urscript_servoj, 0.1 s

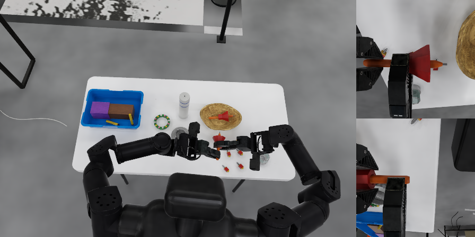R joints -42 -54 50 -78 63 -68 4, 412 -141 125, 8 76 -64, -6 65 76, 33. L joints -53 32 -77 -103 135 22 44, 360 -137 130, 4 -66 -75, -9 -75 65, 14. Camera -26 35 1298, 44 3 -90, 9 -100 1
servoj([-0.7394, -0.9494, 0.8720, -1.3684, 1.1029, -1.1794, 0.0768]) # right
rq_move(178) # right
servoj([-0.9214, 0.5562, -1.3481, -1.7997, 2.3623, 0.3774, 0.7669]) # left
rq_move(222) # left

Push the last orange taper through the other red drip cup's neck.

rq_move(212) # right
servoj([-0.9283, 0.5528, -1.3454, -1.7860, 2.3644, 0.3815, 0.7631]) # left
rq_move(255) # left
